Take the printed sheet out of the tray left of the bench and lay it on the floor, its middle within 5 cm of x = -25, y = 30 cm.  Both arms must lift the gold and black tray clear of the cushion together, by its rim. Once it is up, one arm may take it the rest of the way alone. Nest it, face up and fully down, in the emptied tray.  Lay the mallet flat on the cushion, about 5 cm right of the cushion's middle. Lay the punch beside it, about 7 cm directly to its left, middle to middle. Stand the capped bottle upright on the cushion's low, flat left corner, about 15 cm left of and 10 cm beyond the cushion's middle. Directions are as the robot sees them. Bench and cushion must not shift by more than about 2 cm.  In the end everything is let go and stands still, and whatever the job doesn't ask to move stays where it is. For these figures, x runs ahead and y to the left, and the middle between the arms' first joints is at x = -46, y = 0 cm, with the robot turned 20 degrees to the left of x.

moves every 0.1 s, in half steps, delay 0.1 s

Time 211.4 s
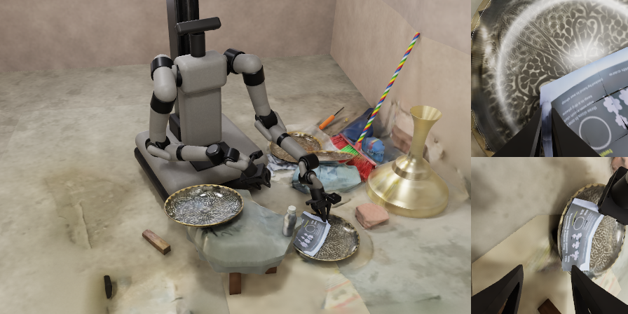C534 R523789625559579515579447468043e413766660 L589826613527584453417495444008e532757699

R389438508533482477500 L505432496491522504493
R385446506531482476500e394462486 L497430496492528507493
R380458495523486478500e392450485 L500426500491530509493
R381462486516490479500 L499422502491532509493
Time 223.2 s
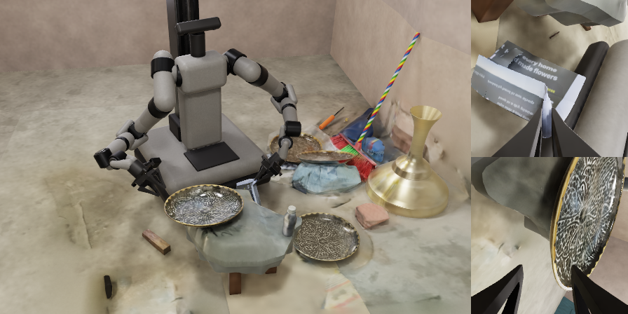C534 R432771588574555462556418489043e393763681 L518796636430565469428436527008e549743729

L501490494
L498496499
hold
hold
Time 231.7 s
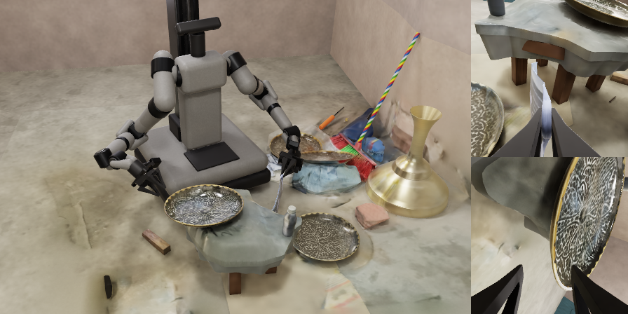C534 R432771588574555462556418489043e393763681 L545790637457516411410486541008e524752756

hold
hold
hold
hold
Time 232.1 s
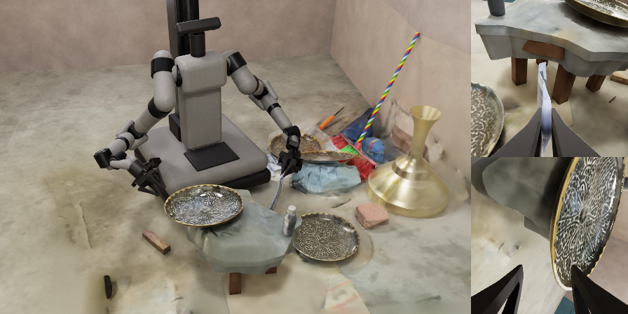C534 R432771588574555462556418489043e393763681 L545790637457516411410486541008e524752756

hold
hold
hold
hold
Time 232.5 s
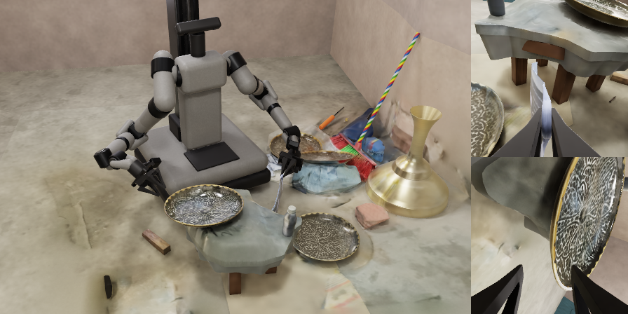C534 R432771588574555462556418489043e393763681 L545790637457516411410486541008e524752756

hold
hold
hold
hold
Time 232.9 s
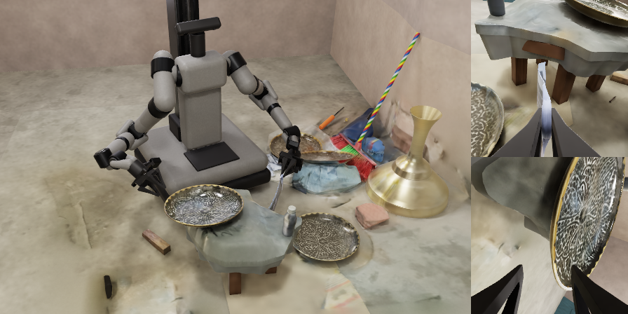C534 R432771588574555462556418489043e393763681 L545790637457516411410486541008e524752756

hold
hold
hold
hold
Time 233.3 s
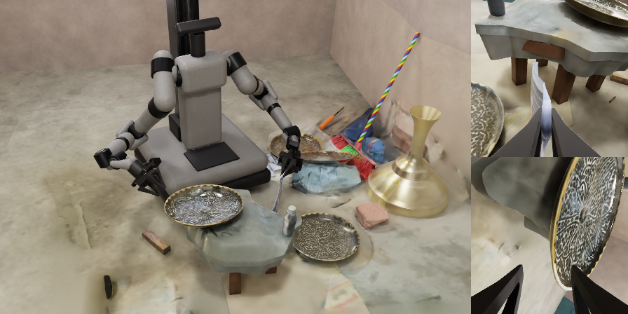C534 R432771588574555462556418489043e393763681 L545790637457516411410486541008e524752756

hold
hold
hold
hold
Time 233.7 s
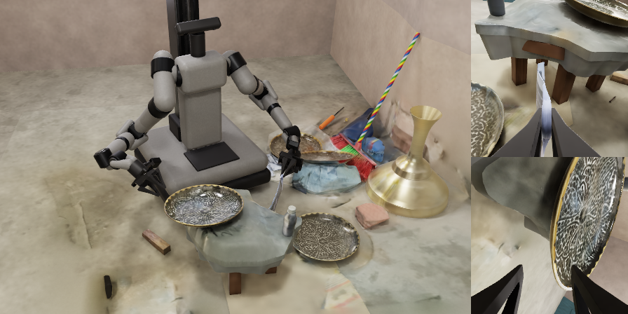C534 R432771588574555462556418489043e393763681 L545790637457516411410486541008e525751756

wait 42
L496500500506502501493
L492500498511504501493
L481496497521510502493
L472492496529514504493
L465488493539518507493
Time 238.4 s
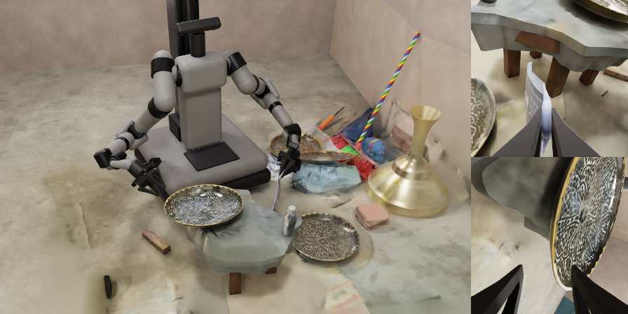C534 R432771588574555462556418489043e393763681 L542790638452525416412480544008e528749756

L459490492545520509493
L460488490548520508493
L457488488548520508493
L452494488550516509493
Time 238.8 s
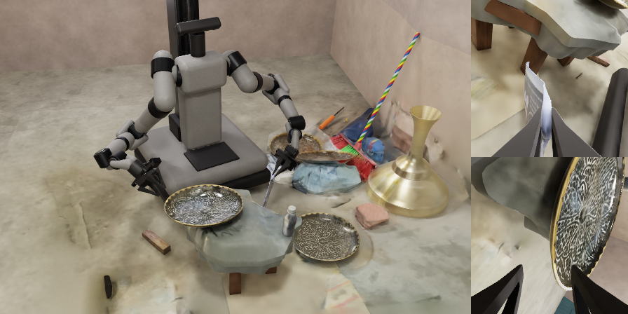C534 R432771588574555462556418489043e393763681 L534789636440545434421459545008e540743750

L455494487550512509493
L458494482550508509493
L462496477550504509493
L466492475541502508493
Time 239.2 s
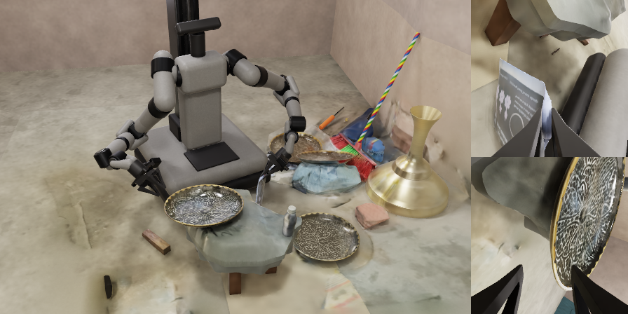C534 R432771588574555462556418489043e393763681 L523791636430560460429437531008e551738735

L469490474533502506493
L478496481523500503493e505498444
L482496488514500503493e509488462
L497498496506500501493
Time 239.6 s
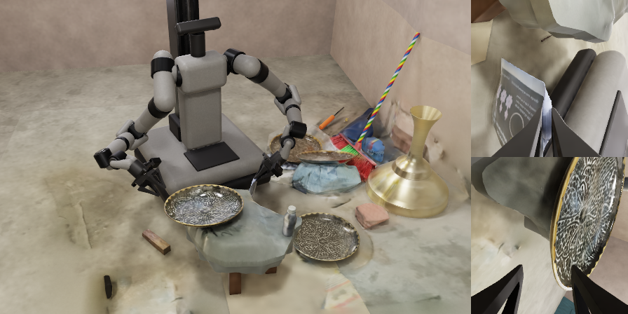C534 R432771588574555462556418489043e393763681 L516790633426563476433428517008e552740721

L504500497
hold
hold
hold
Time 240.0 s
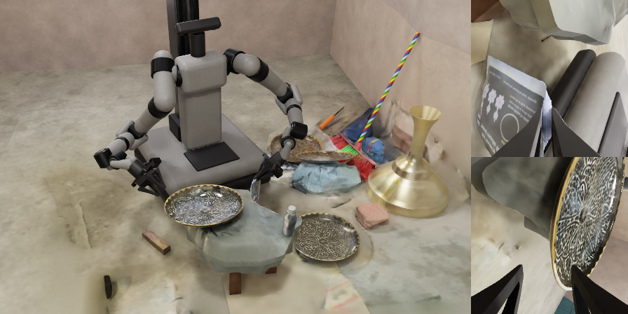C534 R432771588574555462556418489043e393763681 L517790632427564475432428516008e553739720

hold
hold
hold
hold
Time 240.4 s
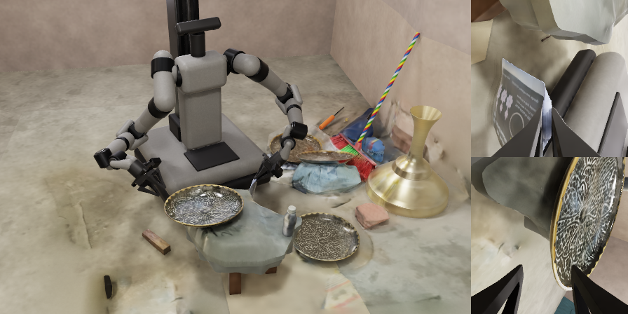C534 R432771588574555462556418489043e393763681 L517790632427563475432428516008e553739720

hold
hold
hold
hold
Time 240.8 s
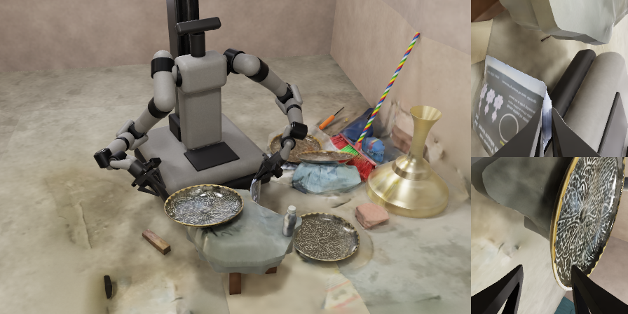C534 R432771588574555462556418489043e393763681 L517790632427563475432428516008e553739719

hold
hold
hold
hold
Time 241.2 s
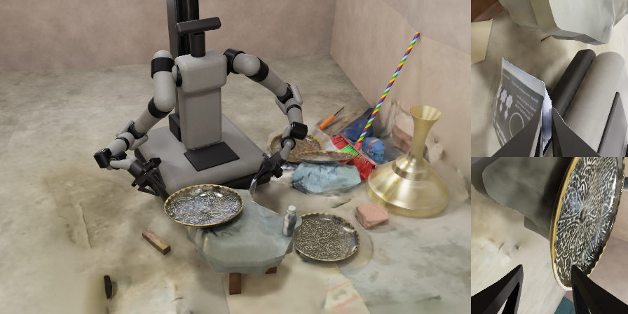C534 R432771588574555462556418489043e393763681 L517790632427563476432428516008e553739719

hold
hold
hold
hold
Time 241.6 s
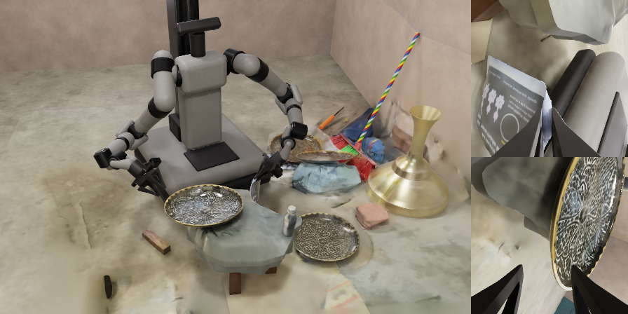C534 R432771588574555462556418489043e393763681 L517790632427563476432428516008e553739719

hold
hold
hold
hold
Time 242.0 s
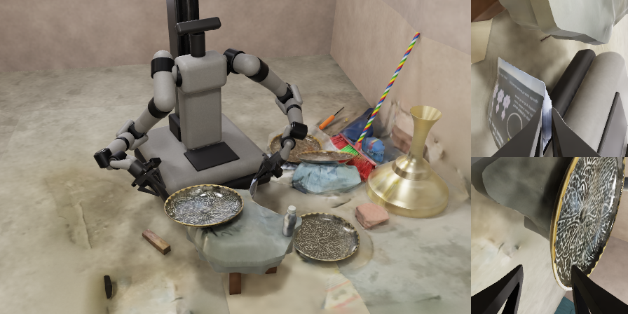C534 R432771588574555462556418489043e393763681 L517790632427563476432428516008e553739719

hold
hold
hold
hold
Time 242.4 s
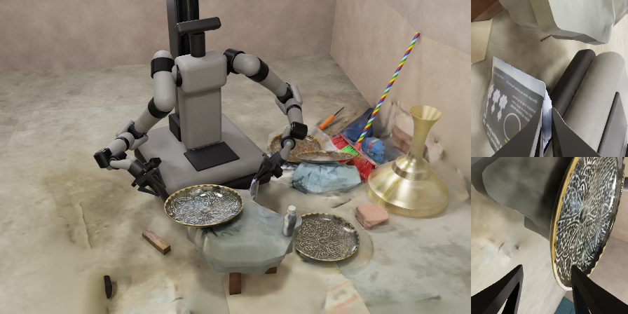C534 R432771588574555462556418489043e393763681 L517790632427563476432428516008e553739719

hold
hold
hold
hold
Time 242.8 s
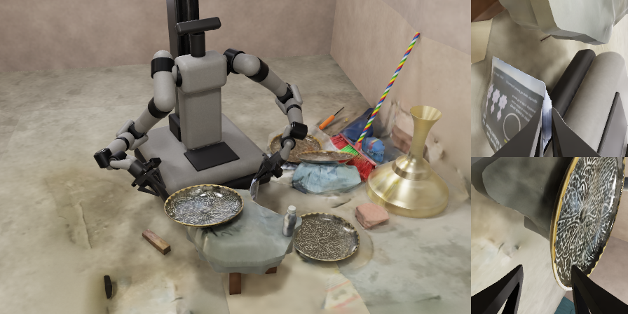C534 R432771588574555462556418489043e393763681 L517790632427563476432428516008e553739719

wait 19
L510504503503500499493
L518508505505500498493
L540516510510498499493
L556522514513496498493e524456493
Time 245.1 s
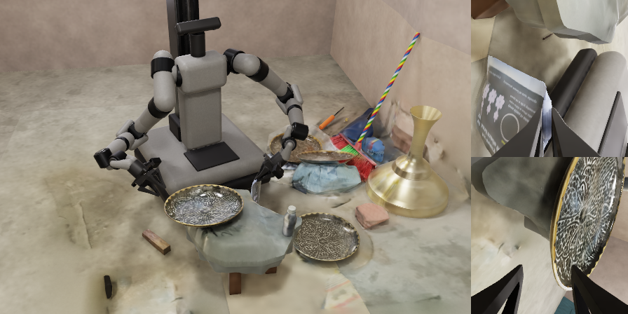C534 R432771588574555462556418489043e393763681 L519791632426564477433427514008e554737719

L576530518511488497493e527452505
L587528515505480496493
L591532517501476498493
L587540520500474500493
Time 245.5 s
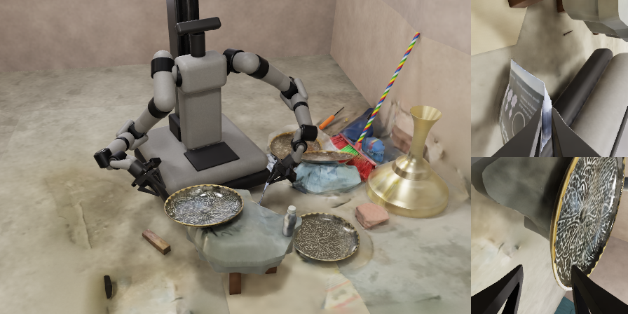C534 R432771588574555462556418489043e393763681 L535798635431567472430429502008e557732720

L581556527501474503493
L579560527501476503493
L576564523502480501493
L575564520500482500493
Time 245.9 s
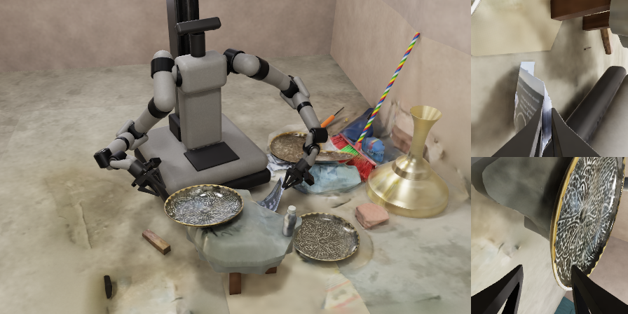C534 R432771588574555462556418489043e393763681 L551809640436567462431428489008e556733722

L564564512497490501493
L557564508497494501493
L549560501
L538556498
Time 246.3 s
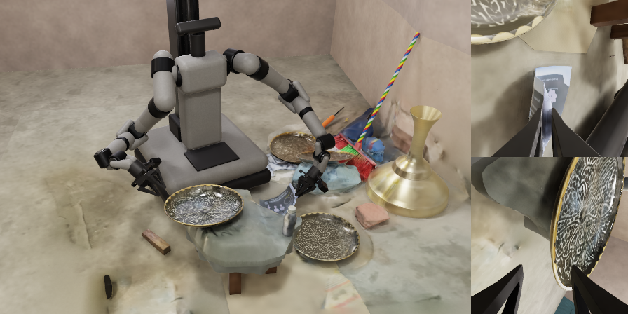C534 R432771588574555462556418489043e393763681 L564823643439568458432429484008e555736716

L529550497
L525546495
L515530492
L507518490
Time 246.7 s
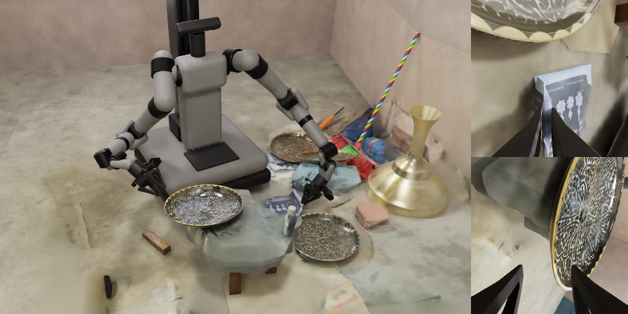C534 R432771588574555462556418489043e393763681 L570832645439567458432428484008e553738707

L504512493
L497508496
L496506498
L498506499
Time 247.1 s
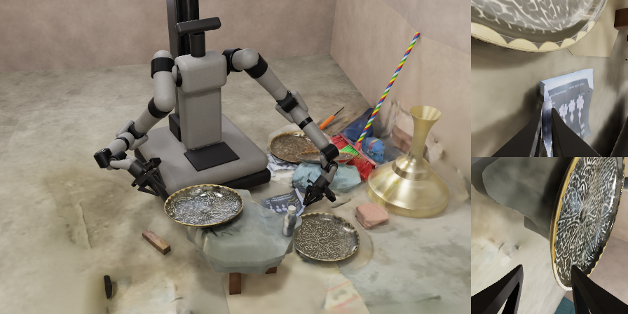C534 R432771588574555462556418489043e393763681 L571833644439566457433428485008e552738703

L496506498
L496506500
L495506502
L495506502
L496506500
L496506503
L495506502
L495506502
L495506502
L495506502500502500521
L495506502500502500521
